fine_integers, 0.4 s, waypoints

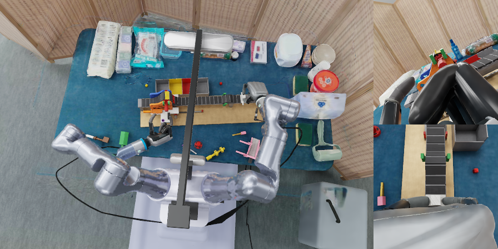R 454 -241 108, -7 50 -87, 99 14 0, 21, tips -11 101 116, -23 127 134, -28 81 85, -45 82 78, -63 85 73. L 306 138 138, 100 7 5, 8 -87 -48, 69, tips -1 80 135, 12 143 149, 16 84 79, 34 89 74, 51 87 66. Camera -70 -10 1304, 29 3 -96, 9 -100 0
45426,-24145,10755,-17795,-20403,-4811,2145,-1072,10053,11562,-2336,12654,13354,-2813,8145,8514,-4509,8250,7774,-6314,8526,7255,30607,13784,13810,-18785,4137,-19442,6938,-131,7961,13514,1228,14250,14932,1627,8393,7922,3414,8947,7373,5139,8747,6631

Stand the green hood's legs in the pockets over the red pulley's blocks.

44452,-26358,13568,-17719,-20680,-5042,3352,-1129,9947,11750,-2340,12845,13392,-2812,8145,8513,-4509,8250,7773,-6314,8526,7255,29646,16196,13418,-21783,2224,-18043,7959,-110,7830,13617,1201,14427,14924,1625,8396,7916,3414,8947,7373,5137,8749,6626
